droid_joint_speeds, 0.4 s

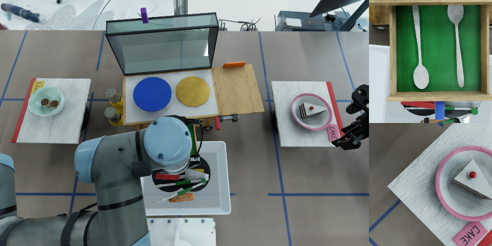R joints 53 -104 129 -80 121 5, 344 -516 212, 0 0 -100, 68 -73 0, 56. L joints -17 -139 -109 -67 -101 -83, 270 -4 190, 1 0 -100, 8 -100 0, 33. Camera 177 -26 811, 35 -1 -94, -2 -100 0

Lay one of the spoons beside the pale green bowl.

[0.00, 0.00, 0.00, 0.00, 0.00, 0.00, 0.36, -0.12, 0.03, 0.05, -0.07, -0.04, 0.02, 0.63]
